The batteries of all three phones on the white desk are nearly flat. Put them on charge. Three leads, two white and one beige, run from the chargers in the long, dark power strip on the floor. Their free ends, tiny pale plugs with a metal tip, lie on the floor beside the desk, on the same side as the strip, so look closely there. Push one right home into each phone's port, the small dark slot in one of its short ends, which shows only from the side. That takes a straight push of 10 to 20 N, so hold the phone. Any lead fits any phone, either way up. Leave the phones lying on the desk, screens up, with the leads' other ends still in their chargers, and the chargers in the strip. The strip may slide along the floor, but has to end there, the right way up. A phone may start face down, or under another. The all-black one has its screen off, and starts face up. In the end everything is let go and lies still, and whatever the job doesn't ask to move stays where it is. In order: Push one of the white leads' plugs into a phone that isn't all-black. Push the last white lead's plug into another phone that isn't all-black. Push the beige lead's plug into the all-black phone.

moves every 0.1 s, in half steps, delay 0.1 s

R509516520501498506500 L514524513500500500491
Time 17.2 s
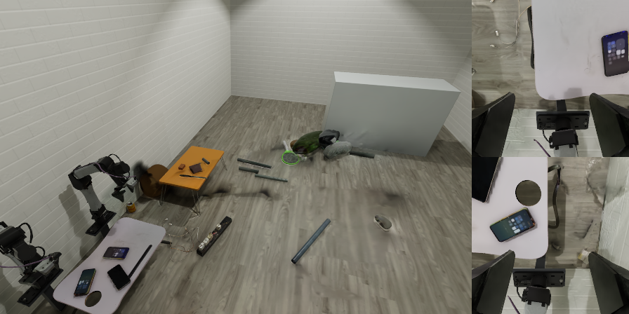C534 R288759390546588486470500405087 L327760522540591486471498404086

R520530540503496514500 L525548527500500500491
R529544559507494519500 L536566536498500500494
R523540544506500517500 L534540529496502493500
R516544541504504517500 L539534523495506487491
R515542546502504518500 L539538525494508485491
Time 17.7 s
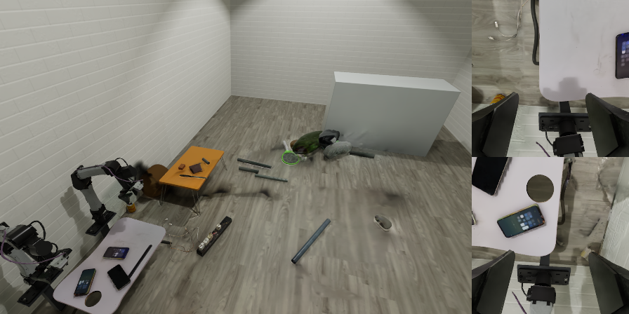C534 R293766400538592491476501403087 L331773529535593488474497403072

R521546559503500520500 L539552532495508489494
R517540543502502516500 L533534525495508487500
R516542541502504518500 L536532522496508484491
R515542546500504518500 L537540526494508485491
R521548559501502520500 L537556534495508487494
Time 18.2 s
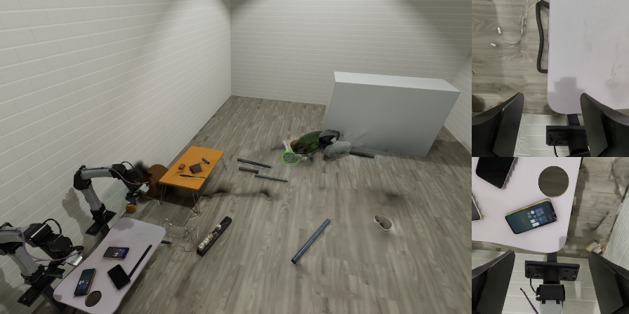C534 R298773411529596494480500402087 L335785536536592487474496403061

R513540546500504516500 L533540527495508489500
R511542543500504516500 L537542524495508487491
R511542545500504518500 L541552525495508489491
R514550558501502520500 L539570534494508491494
R511544547500502518500 L535554526494508491500
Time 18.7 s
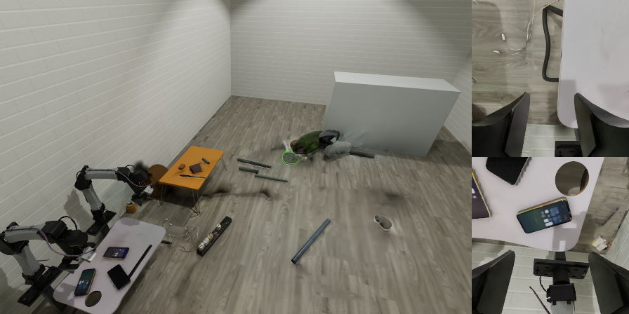C534 R302781422519598496483500401087 L339797543538591485474495403052

R509540545500504516500 L535552526495508489491
R508540548500504516500 L540552527495508487491
R510548557500502518500 L539566534495506489494
R510540547500502516500 L533556527496506491500
R509538545499502515500 L533554525495508489492
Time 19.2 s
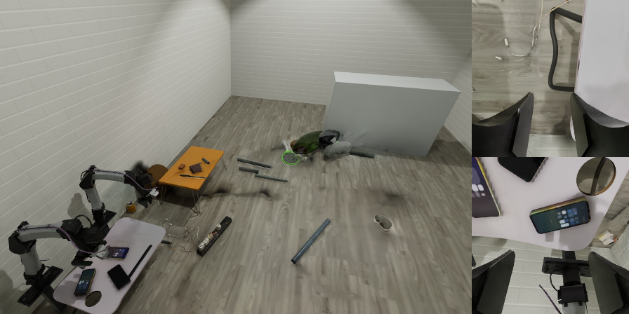C534 R305789431510599497485499401087 L343809549539591484474494403043

R510536549501502512500 L535554526495508487492
R511542561501500514500 L537566534495506487494
R509532551501502512500 L529556526496506491500
R509534553503502512500 L529556526495508489500
R510534555503502512500 L531556527497508486500
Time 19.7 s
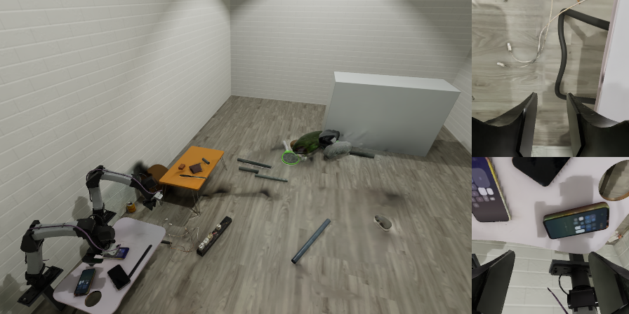C534 R307797439503600497487497401087 L347821555541590483474494404034

R510542566503500514500 L531570536495506487500
R506534556503500514500 L525560525496506491500
R501536555505502513500 L527558524495506489500
R502536557505502513500 L530558528497508486500
R504542565506502515500 L527570535495506487500
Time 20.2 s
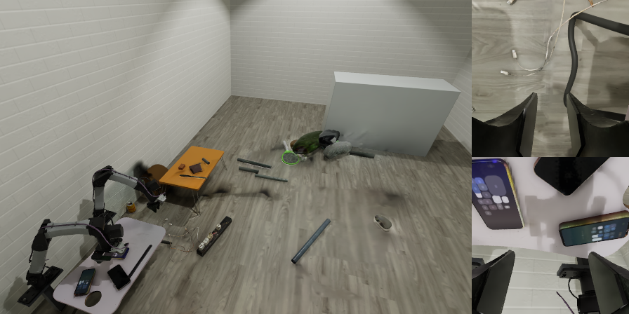C534 R310806450497600497490497401087 L350835562544588482473494404034

R502536557503500514500 L519560526495506489500
R497540556504500516500 L518560524495506489500
R495540557504502516500 L525560525497508486500
R498546566504500516500 L527572533496506484500
R493538555504502516500 L521558526497506488500
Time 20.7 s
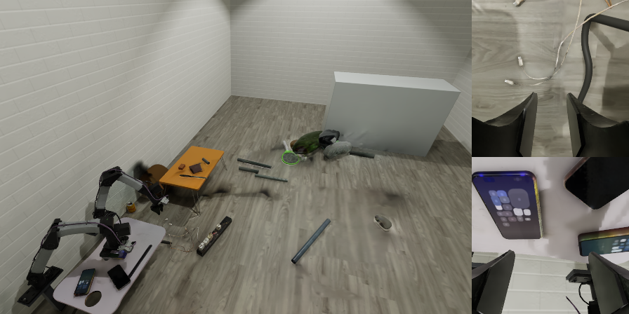C534 R312816461491600498493498400087 L352850568546587481474493404034

R489540554504500516500 L523554527497506486500
R489540554504502516500 L528554530498506484500
R491548562504502517500 L529570536496506483500
R486542553504502516500 L527552533498504484500
R483526533501502514500 L533548535500506482500
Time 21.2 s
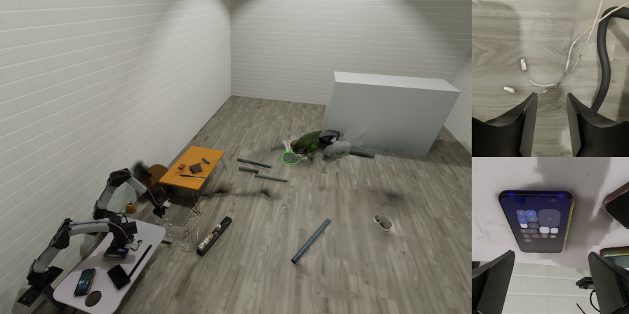C534 R313824470486599500494499400087 L351863573547586480474492404034

R483504514500504510500 L540546537501506479500
R487496507500504508500 L541562541499506478500
R487496505500504510500 L530552532498504482500
R485496506500504510500 L526552529498506482500
R484498504500504510500 L530546528500506482500
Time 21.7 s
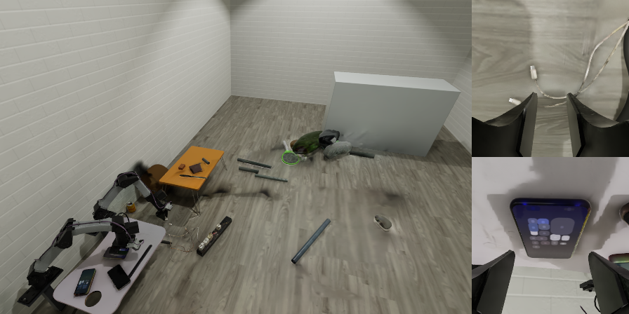C534 R313825472487599502494501400087 L354877579553583481475494404034

R480500501499502511500 L530548530502506481500
R479502499497502511500 L523546525500506484500
R483500498498500509500 L519532518499506486500
R489498499 L522524513499506486500
R494496499 L521518509499506488500
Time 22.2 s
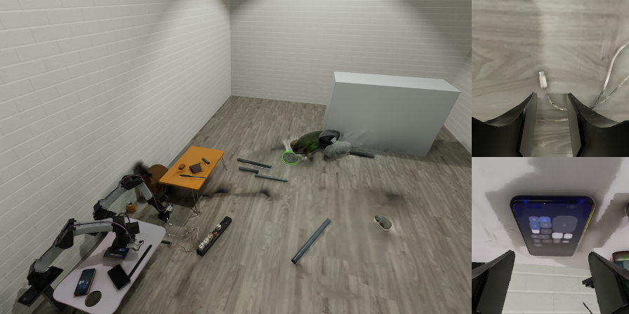C534 R311825471482598501492500400087 L355885582556581481474495403034

L518520506499506488500
L513520503498504490500
L511520503498504492500
L511518503498504492500
L514518505498504492500
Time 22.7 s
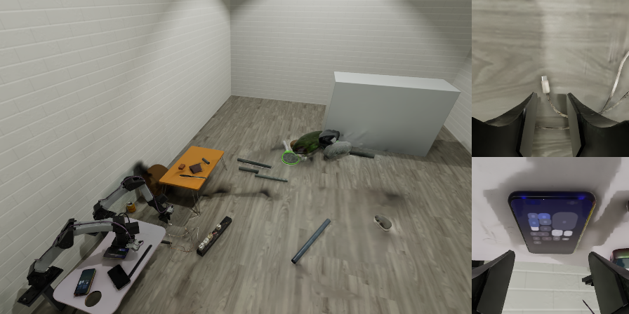C534 R311825472481598501493499400087 L356889583557580482474497404034

L512516505496504493500
L509510504496504493500
L509506502496504493500
L509502502496504493500
L508502500496506493500
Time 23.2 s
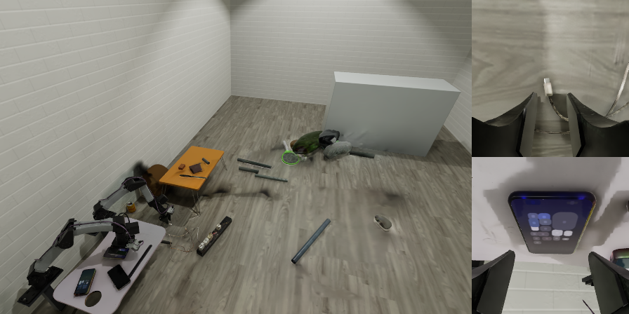C534 R311825472481598501493499400087 L356891583557580482474497403034

L508502498496506493500
L508502498496504493500
L506502499497504495500
L504502499
L504500501
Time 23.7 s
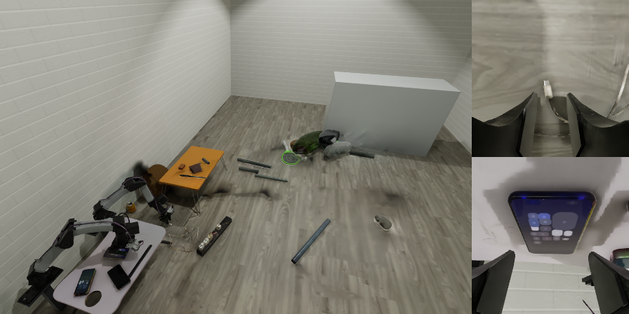C534 R311825472481598501493499400087 L357891583559578480472496404034

hold
hold
hold
hold
R500506500 L492516502500488502500
R500514500 L485530508500476502500
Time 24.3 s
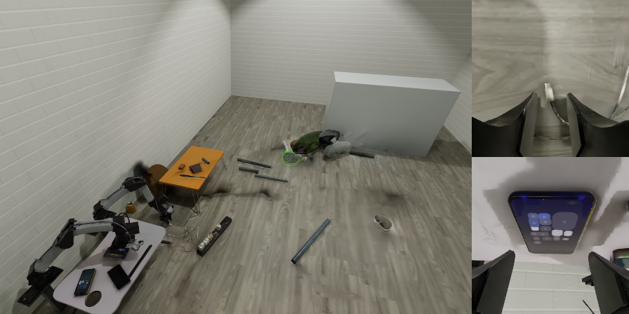C534 R311825472481598501493499400087 L358891584560577480472497404034

R498520500500498498500 L485528506501476504500
R496528499 L483522504499480506500
R494530499 L486516503499486506500
R496526499 L491514504501488504500
R498522500 L488520503501490504500
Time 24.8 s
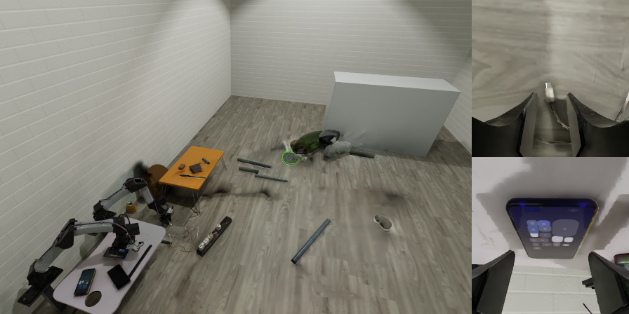C534 R310828472481598501493500400087 L357894584561577483478496402034

R496522499 L488524501501492506500
R495524497 L490524502501492506500
R495524497 L493520506501492506500
R496524499 L498518509503492503500
R495524497 L500516510503492503500
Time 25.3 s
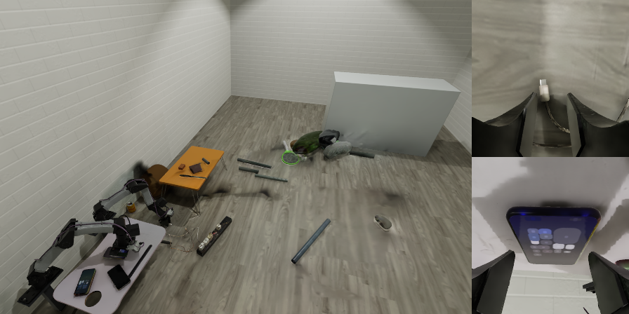C534 R311830472482598501493500400087 L356898583561578483479496402034

R495526497 L496514507503492503500
R493528498 L493514504501492506500
R493524498 L488514501499492506500
R493522498 L487514499499492506500
R493520496 L487514499500492508500
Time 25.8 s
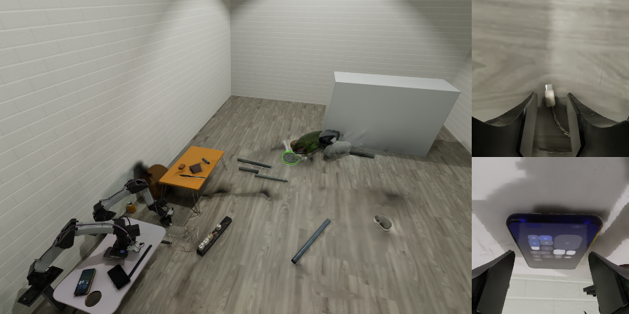C534 R311831472483599502493500400087 L357898584562577484479497402034

R491520496 L485514499500492508500
R491518496 L485514499500492508500
R491518496 L485514499500494508500
R493514498 L487512497499496506500
R497510497 L486512495499498506500
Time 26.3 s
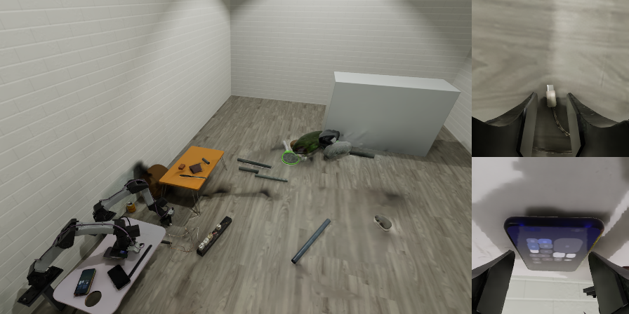C534 R310833472482598501493500400087 L357898584562577485481496402034

R500506498 L486512495499498506500
R500504498 L486512495499498506500
R500504498 L486512495499500506500
L486512495499500506500
L486512495499500506500
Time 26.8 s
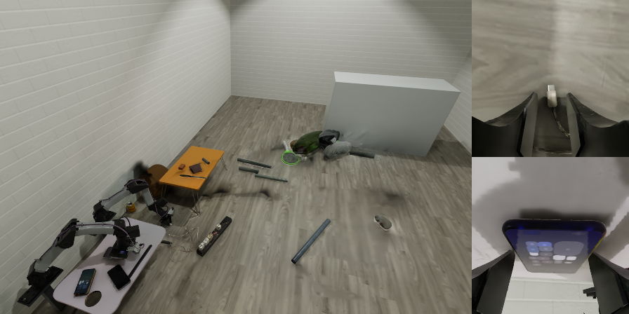C534 R310834472482598501493500400087 L357898584562577486482497402033

L486512495499500506500
R500502498499498502500 L484508496499500506500
R499504496 L482504494499500506500
R499504496499498502479 L482508494499500506500
R501502496499498502479 L482510494499500506500
R501500498499500502485 L482510494499500506466
R501500498499500502485 L482508494499500506466
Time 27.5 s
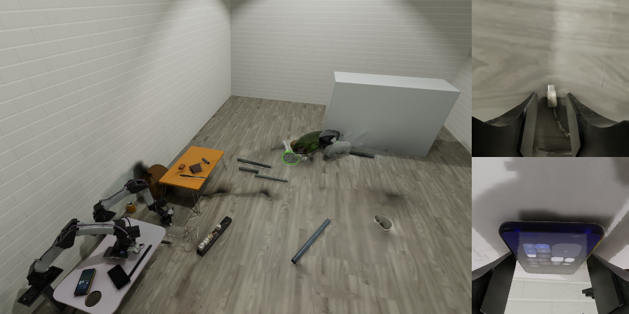C534 R310834472482598501494500400082 L357898585562577487483498402017

R501500498499500502485 L483510490498502507483
L483508490498502507491
L483508490498502507491
L483508490498502507491
L483508490498502507491
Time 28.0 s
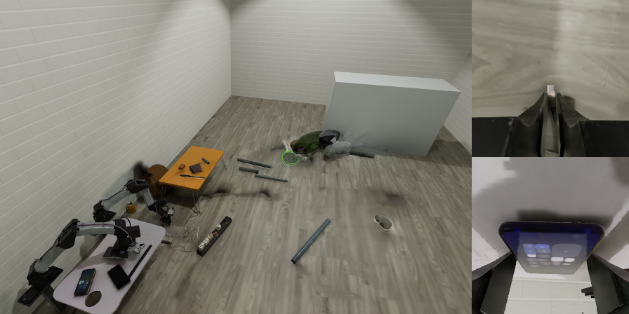C534 R310834472481598501495500400082 L357898585562577487483497402010

L483508490498502507491
R500478498 L483508490498502507491
R500456498 L483508490498502507491
R500434498 L483508490498502507491
R497414497 L483508490497502505491
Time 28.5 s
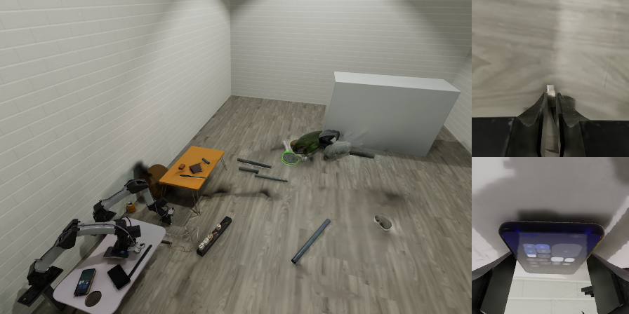C534 R311831472481598501495500400082 L357898585562577487483497402010

R491426496 L483480490498502507491
R486446493 L483452490498502507491
R482462492 L484424477496508507491
R486466493 L494398468495516505491
R491468496 L516380473495520497491
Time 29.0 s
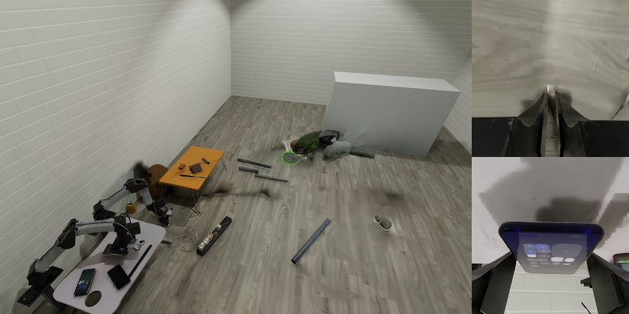C534 R311827472480598500495499400082 L349895581555582484484492402010

R493468496 L535364477500526490491
R495470497 L535362465497530488491
R498472500 L525370451493534489491
R500472502503500495490 L521392454491530490491
R505474503504500493490 L518402456491528490491
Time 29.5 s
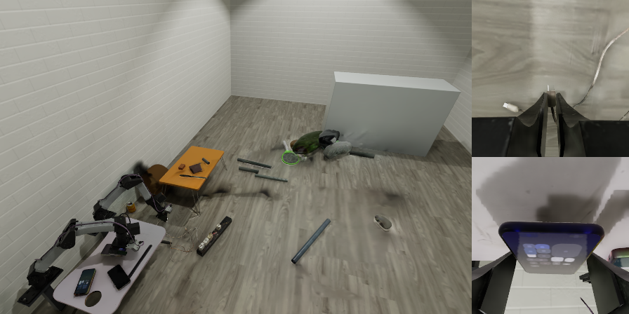C534 R309826471478597499495497400082 L352881578553582479475492404010

R505476503504500493490 L515410459491526490491
R505484503502500493490 L515408459491524490491
R502496501 L520408464493522487491
R500506500 L523412468492520485491
R500510500 L521420470492520485491
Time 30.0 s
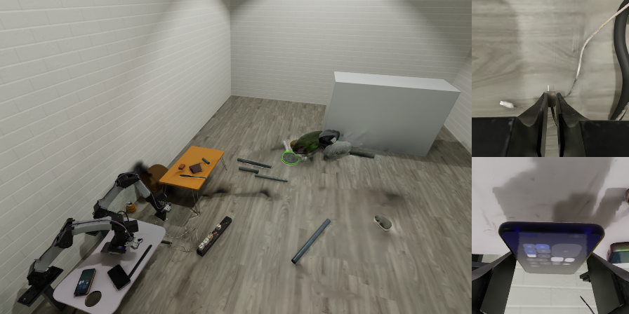C534 R310822472481598500495500400082 L352874574549583474468489406010

R500510500 L520424472492518485491
R500510500 L520424472494518485491
R500510500 L522422474494518483491
R500510500 L524420473494518483491
R500510500 L523426478494516483491
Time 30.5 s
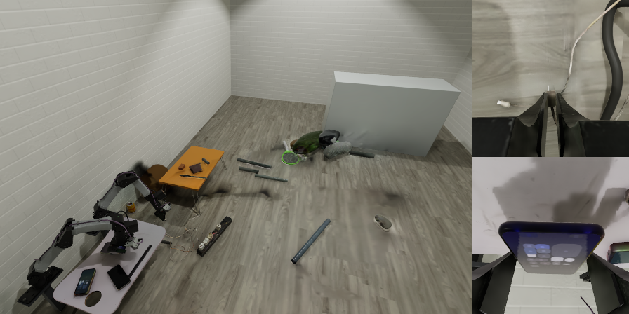C534 R310822472481598500495499400082 L351871572548583471465487407009

R500510500 L524432480496516483491
R502510500 L524436482496514483491
R502508500 L525436484496514483491
R502506500 L525436484496512483491
R500506500 L525436484496512483491
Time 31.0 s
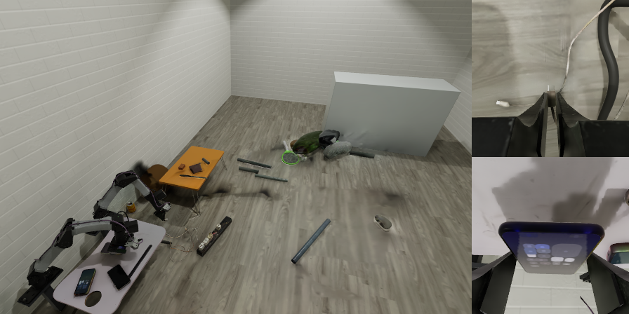C534 R310822472482598500495499400082 L351869571548582469463487408009

R500506500 L526440487498510484491
R498506500 L520456491499508486491
R500506498 L511476495498506492491
R498506499 L501494496
R500504500
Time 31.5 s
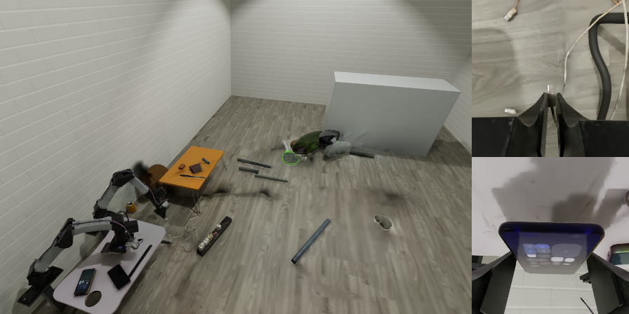C534 R310823472482598500495499400082 L354863570552578466458489410009

hold
L501502504
L501502504
L501502504
L501502504
L501502504
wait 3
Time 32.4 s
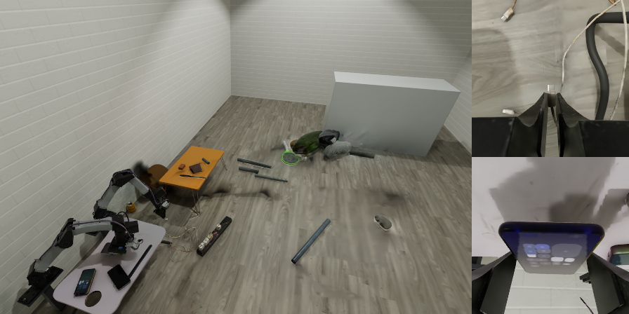C534 R310823472481598500495499400082 L354863570552578465458488410009

hold
hold
hold
hold
hold
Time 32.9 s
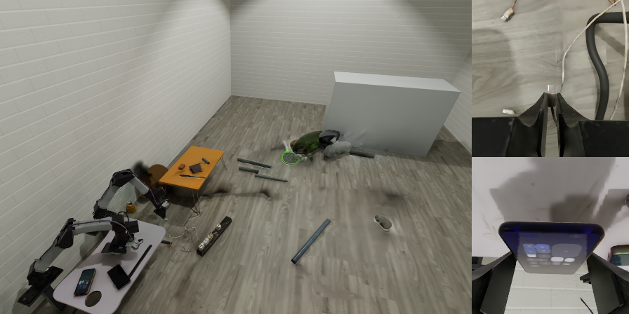C534 R310823472482598500495499400082 L354863570552578465458488410009

hold
R501490494500510500490 L499476486500508502492
R506482490500520498490 L498452467501516504492
R507474488501528498490 L497428453501524506492
R507472488501526496490 L503428460502522501492
R509466485501530496490 L501422461502524501492
R507460488502532493490 L489426457501526506492
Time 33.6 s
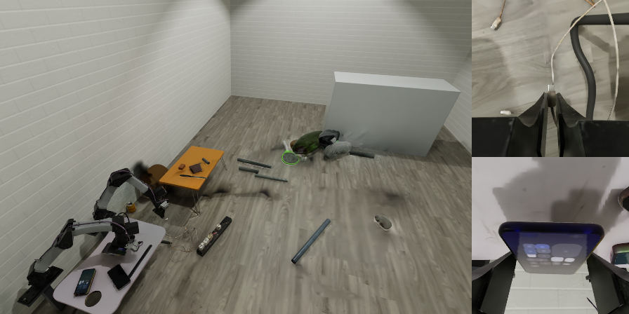C534 R312823470482598501483498401082 L355853564545580460448487416009

R507454486502536493490 L482422445500530508492
R505454488504530493490 L486434452499524506492
R505452486504532493490 L484432450499526506492
R503452487504534493490 L479430449499526506492
R504454484504536493490 L477422442498530509492
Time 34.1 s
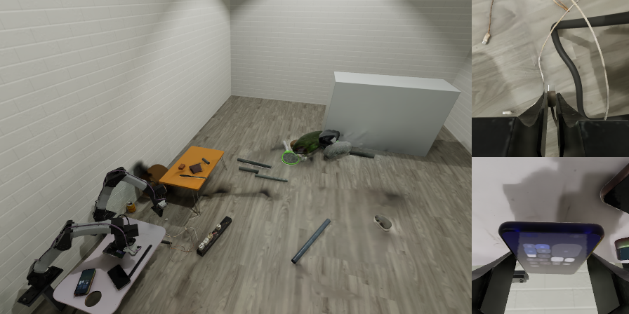C534 R314821467483599502468497405082 L354843556536582455437485423009

R503458489506530492490 L482432451499524504492
R505462488506530492490 L478434446499526506492
R507464488506534492490 L471438439498528509492
R511466487508536492490 L470430429499532511492
R513466493510530489490 L476440444498526507492
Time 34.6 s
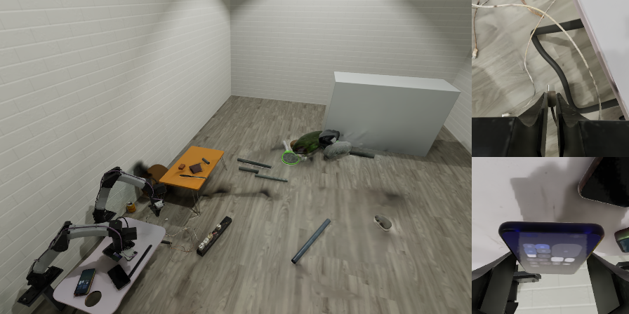C534 R315820463482598503452494412082 L353832546525583449426483435009

R513468493510532489490 L471444441498524507492
R515468492509534487490 L465450434498526509492
R514470490510536489490 L462448421497530511492
R515468494509530487490 L472452435498526509492
R517468492509532487490 L467458434498524509492
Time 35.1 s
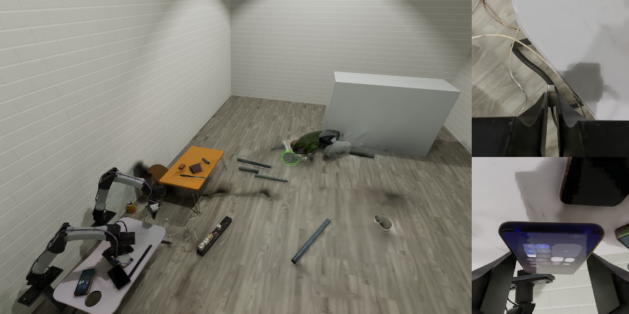C534 R317820459483598505437493422082 L351824533512583445416479450009

R517468492509534487490 L462462431498524509492
R518468487510536489490 L458462420497528511492
R517468492510530489490 L465466434498522509492
R517468492509530487490 L465468434498522507492
R515468492509532487490 L462470431498522509492
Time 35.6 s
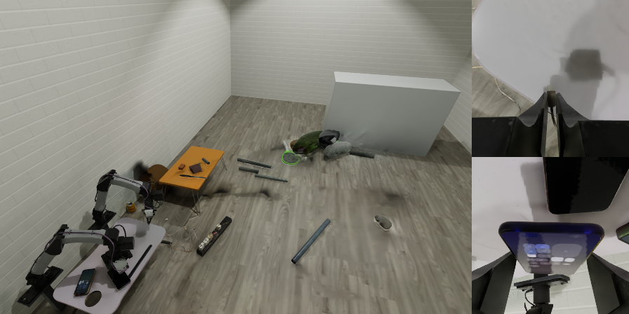C534 R319821454485599507424493435082 L347821519498583444410474464009

R514466490511536487490 L460470421496526509492
R517464494511532487490 L467470434498522507492
R519466493509532487490 L463474433496522509492
R519468493509534485490 L460476431497522511492
R518468491509536487490 L458478420495524512492
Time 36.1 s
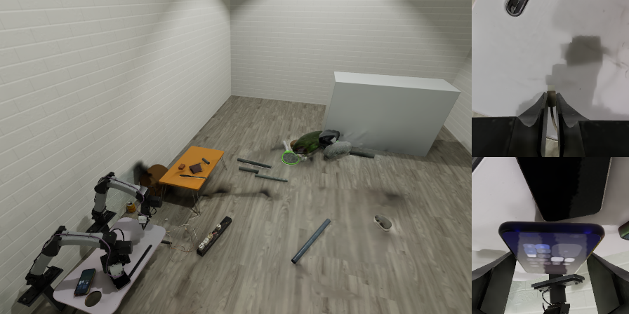C534 R320821450486599509414493449082 L343817505488583445406472479009

R517468494509530487490 L463484435495520512492
R521468493509532485490 L459488432496518516492
R520470491511534485490 L458490430496518517492
R520470489511536485490 L455492418496522517492
R521468493509530485490 L457500432497516519492
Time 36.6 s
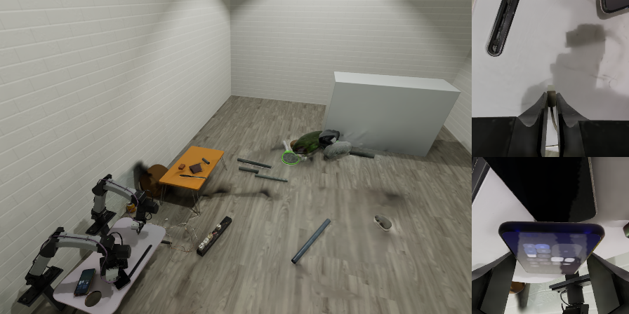C534 R322821446488599511406493465082 L340813490479582447404473495009

R523470492509530485490 L454506437497514523492
R521474495509530485490 L456506445497510523492
R519474493509530485490 L457504445499510521492
R521472493509528485490 L456504447499510521492
R522470497508524484490 L461504458499506521492
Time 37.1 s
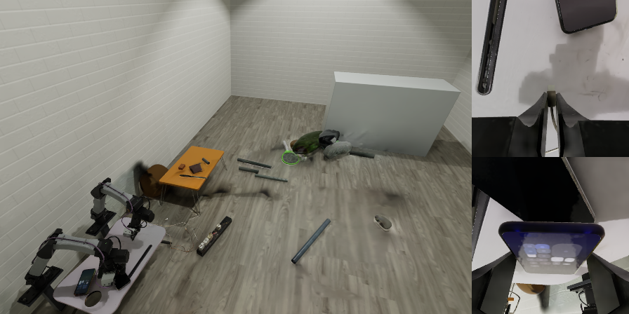C534 R324823443490599512403492479082 L336813480472581449405470504009

R520470499508524484490 L470510468501502520492
R518472500509522485490 L473516476500498518492
R518472498511522485490 L476518477500496518492
R520472497510522483490 L475518475500496516492
R518472498509520485490 L479520474499496515492
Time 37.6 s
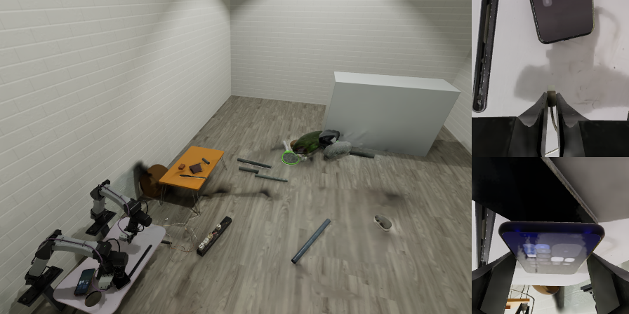C534 R325824440491599513401493490082 L333813476469581450406467506009

R520470499508520484490 L483522473499496515492
R521470501508518484490 L486524475499496513492
R519470502508516484490 L488524478499498513492
R516466504508512484490 L492520483499498511492
R514464507508508484490 L493518487498498509492
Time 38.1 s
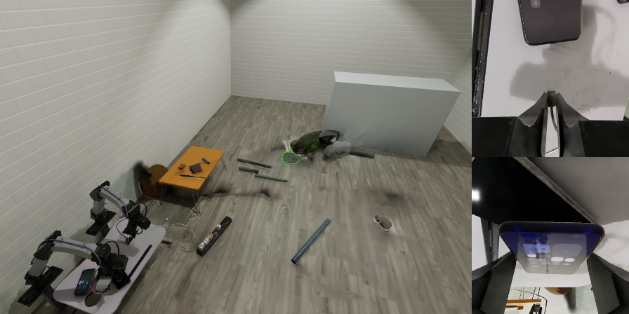C534 R326825439492599513400493497082 L332814473467581451406465506009

R515464509508506484490 L493516489498496509492
R515464509509506485490 L493514487498496509492
R513464509509506485490 L493514489498496509492
R512466507507504486490 L492514492498498509492
R510476506505502488490 L492512494498498507492
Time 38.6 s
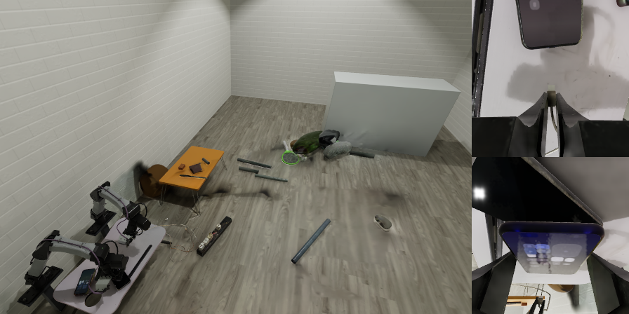C534 R327822440497599515400497499082 L332815472466580450407464505009

R507490504502502493490 L493506498
R502502501 L494504499
R500506500 L494504501
R500506500 L497502503
R500504500
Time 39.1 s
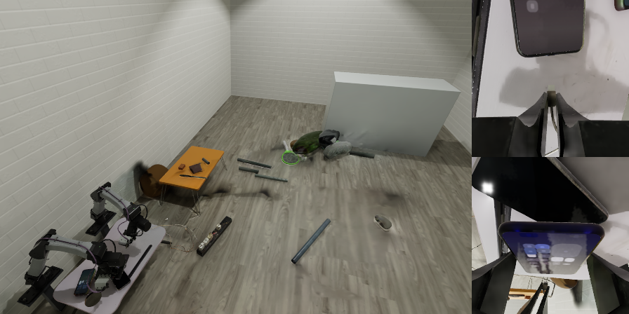C534 R328820440500599517400501500082 L331816472465578449408462505009

R500504500
R500504500
R500504500
R500504500
R500504500
R500504500
R500504500 L499504496484502500492
L500510492467504502492
L501512485455506501492
L512504483448504496492
L518500483455504493492
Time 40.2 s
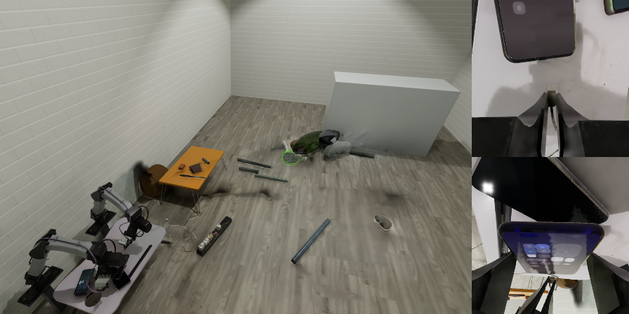C534 R328820440501599517400501500082 L329820471461568439410458511009

L516496480467504492492
L513494476480504493492
L507498480486502495492
L505500480493502496492
L505502486495500497492
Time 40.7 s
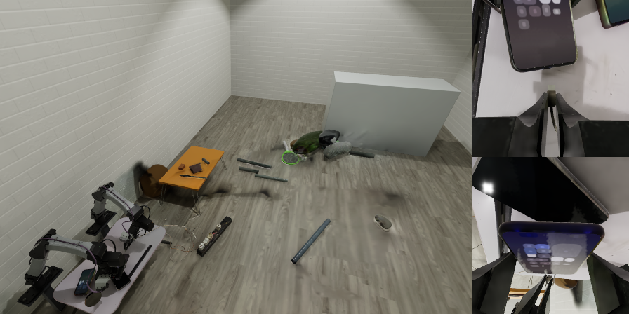C534 R328820440501599517400501500082 L330819468462561431409463517009

L504500491
L502500493
L503500495
L501500496
L501500496
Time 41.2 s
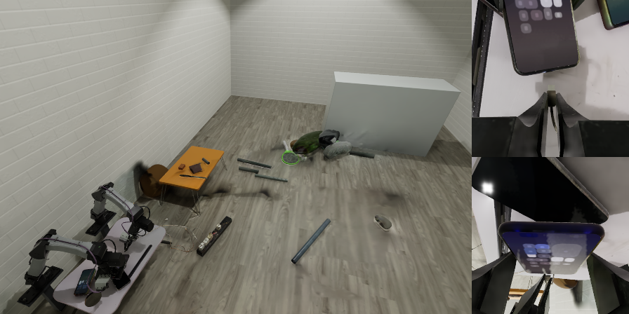C534 R328820440500599517400500500082 L331819468463561430408464517009

L501500496
hold
hold
hold
hold
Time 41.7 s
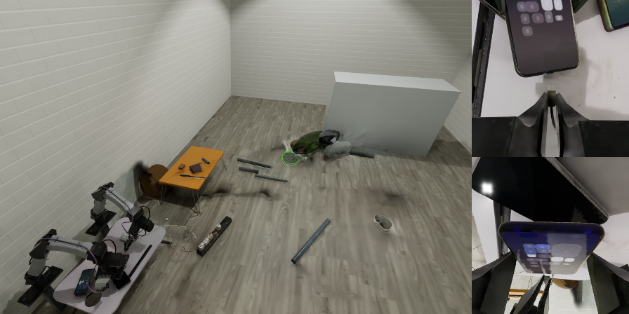C534 R328820440500599517400500500082 L331819467463560429408464517009

L501504496498500500492
L502506491496498499492
L501504489
L500502492
L501498489
L502498491
L500498490
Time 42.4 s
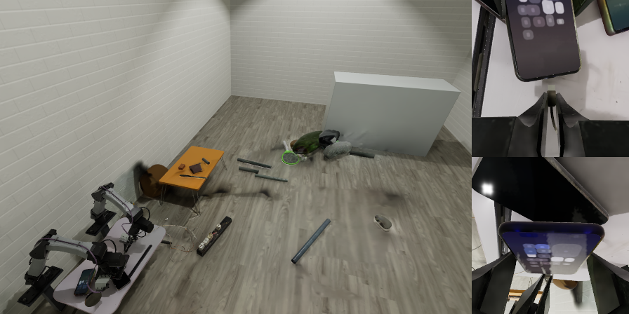C534 R328820440500599516400500500082 L331820465463559428408464517009

L500496490
R499496504504498501490 L497496488
R499496506 L498494490
R499496511506498501490 L498494490498500500492
R498494517508498500490 L496492491
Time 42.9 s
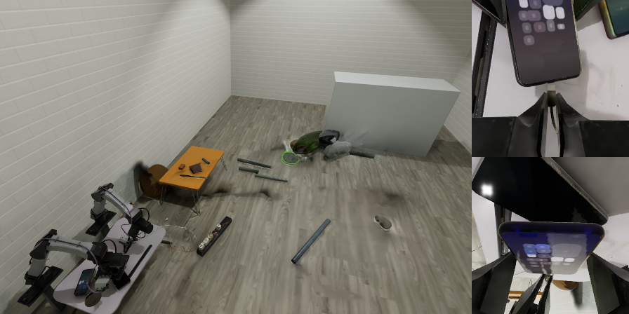C534 R328821440500599516400500500082 L331820464464559428408464517009

R498494515508498500490 L496492493
R499494513508498498490 L496492493
R499494513508498498490 L497492495
R499494513508498498490 L497492495
R499494513508498498490 L497492495
R499494513508498498490 L497492495
R499494513508498498490 L497492495
